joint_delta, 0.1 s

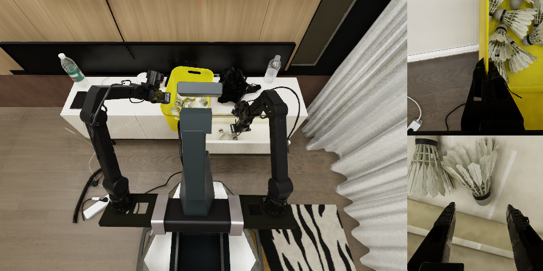R joints 16 114 -66 7 -4 3, 366 -211 -44, 15 14 -98, 21 -97 -10, 54. L joints -29 91 -75 13 18 -8, 431 183 180, 56 -13 -82, -15 -99 5, 3. Camera -198 -29 950, 48 1 -88, 2 -100 0

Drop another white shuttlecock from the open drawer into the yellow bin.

R498509502488501499489 L500500500500500500497
